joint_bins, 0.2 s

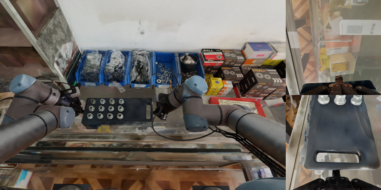R joints 89 -87 134 -141 -65 90, 406 -69 65, 6 42 -91, 100 0 7, 0. L joints 86 -88 136 -145 -113 86, 406 314 66, 8 -40 -91, 100 1 9, 0. Camera 77 1 759, 54 0 -84, 1 -100 1

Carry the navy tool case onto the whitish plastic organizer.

134 129 125 127 128 134 1 134 127 125 134 127 134 0
